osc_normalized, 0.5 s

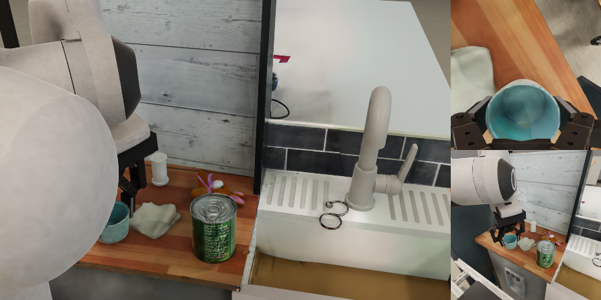R 315 51 170, 0 -4 -100, -86 50 -2, 53. Camera -181 -221 639, 83 16 -54, 20 -98 0

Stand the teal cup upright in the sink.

[0.154, -0.219, 0.271, -0.025, -0.018, -0.065, 0.69]
